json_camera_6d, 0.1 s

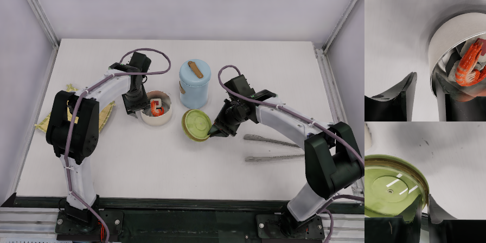R 98 34 965, -38 24 89, 78 60 17, 4. L -154 -38 1050, -7 22 97, 94 -30 14, 24. Camera 945, 0 -50 -87
{"right": {"position": [0.098, 0.034, 0.965], "rotation": [0.497, -0.762, 0.415, 0.779, 0.603, 0.173], "gripper": 0.004}, "left": {"position": [-0.154, -0.038, 1.050], "rotation": [-0.322, -0.928, 0.189, 0.944, -0.299, 0.139], "gripper": 0.024}}

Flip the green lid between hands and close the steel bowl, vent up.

{"right": {"position": [0.078, 0.007, 0.935], "rotation": [0.435, -0.778, 0.453, 0.668, 0.616, 0.417], "gripper": 0.000}, "left": {"position": [-0.153, -0.052, 1.037], "rotation": [-0.321, -0.933, 0.162, 0.944, -0.303, 0.126], "gripper": 0.024}}
